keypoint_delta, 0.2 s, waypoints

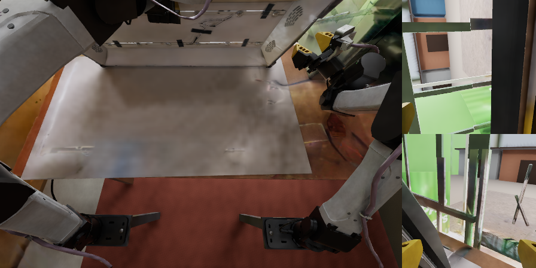R 345 389 486, -51 -15 85, 86 -8 50, 81. L -62 190 435, 20 31 93, -3 95 -31, 93. Camera 564, 0 92 39, 100 0 0

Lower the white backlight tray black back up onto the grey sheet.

R494491464487518477465508491 L493498468498498505496487501
